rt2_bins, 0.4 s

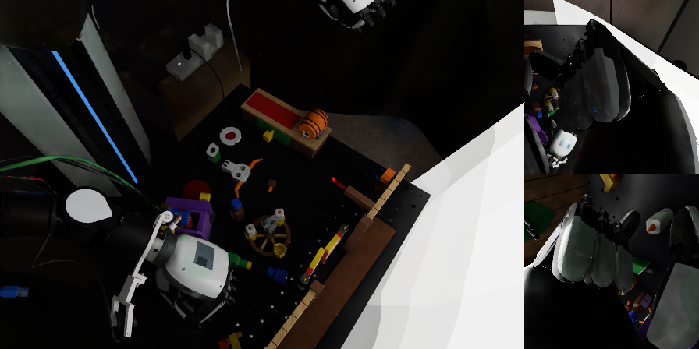R 483 -202 37, 1 0 -100, -90 -43 -1, 33, tips 38 100 70, 40 43 76, 24 75 5, 40 72 -8, 55 71 -20. L 413 306 237, -20 -3 -98, 98 -8 -20, 0, tips 20 -84 76, 18 -57 77, 14 -73 18, 31 -74 7, 48 -74 -3. Camera 628 -214 665, -28 38 -88, 80 59 0

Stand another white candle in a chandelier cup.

0 127 128 121 127 127 128 177 128 128 128 128 128 128 128 128 128 128 128 128 128 128 128 128 128 128 128 128 128 255 128 128 128 128 128 128 128 128 128 128 128 128 128 128 128
